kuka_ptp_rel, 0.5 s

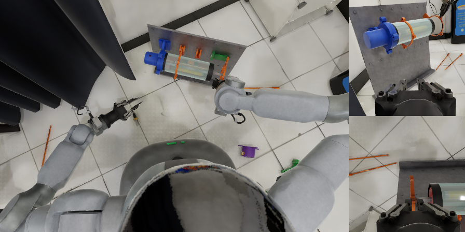R joints 19 36 -74 125 -51 -10 -79, 431 -201 353, 47 -15 -87, 30 95 0, 9. L joints 72 -39 -4 -85 -27 -25 31, 396 168 243, 55 -79 -28, -84 -54 -11, 23. Camera 123 19 1268, 18 -1 -98, -6 -100 0

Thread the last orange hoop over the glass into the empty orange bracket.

R: PTP_REL {A1 1.42, A2 5.12, A3 -0.71, A4 -2.11, A5 1.55, A6 -2.30, A7 -1.42}
R: GRIP(0.0)
L: PTP_REL {A1 0.09, A2 -0.10, A3 -0.15, A4 0.00, A5 0.07, A6 0.05, A7 0.10}
L: GRIP(23.2)
